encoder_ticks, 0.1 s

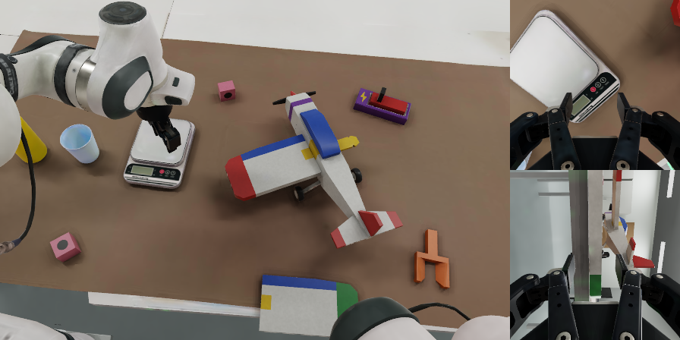R joints 79 39 44 -154 -71 66 102, 71 -151 7, 98 20 -2, 2 0 100, 50. L joints -11 -10 -12 -132 -3 124 30, 462 245 137, -1 0 -100, -74 -67 1, 56. Camera -4 8 856, 49 3 -87, 9 -100 2
2945,2489,2554,300,1246,2797,3208,50,1924,1937,1908,549,2017,3457,2385,56

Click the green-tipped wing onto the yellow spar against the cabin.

2965,2497,2538,313,1239,2790,3201,50,1924,1933,1908,542,2017,3460,2386,55
